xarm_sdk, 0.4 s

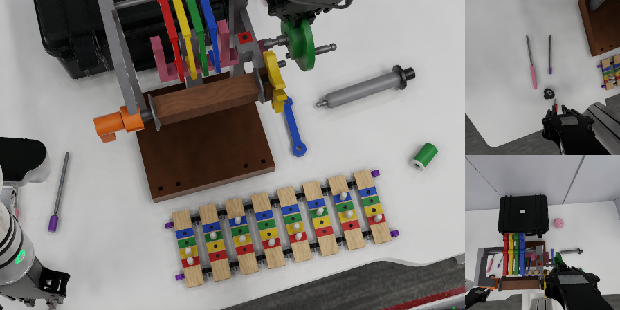R 427 -94 271, 15 0 -99, 1 -100 0, 8. L 262 265 58, -16 6 -99, -34 -94 0, 22. Camera 110 69 822, 32 -9 -94, -27 -96 0
right.set_servo_cartesian([427.1, -93.9, 270.5, -179.8, -8.9, 0.4])
right.set_gripper_position(107)
left.set_servo_cartesian([262.2, 265.1, 57.6, -180.0, 9.7, -19.6])
left.set_gripper_position(304)

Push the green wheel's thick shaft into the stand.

right.set_servo_cartesian([427.2, -87.7, 272.0, -179.8, -9.0, 0.5])
right.set_gripper_position(0)
left.set_servo_cartesian([262.2, 265.1, 57.6, -179.9, 9.8, -19.5])
left.set_gripper_position(310)
